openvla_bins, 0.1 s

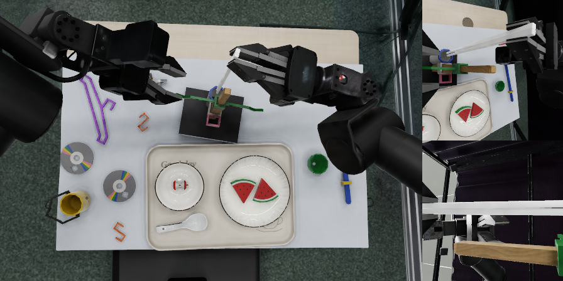R 45 -125 515, -92 -20 -35, -17 98 -10, 12. L -63 -94 564, 63 16 76, -15 99 -8, 34. Camera 867, 8 -6 -100

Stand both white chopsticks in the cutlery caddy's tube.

128 128 129 128 128 128 0 128 128 128 128 128 128 82
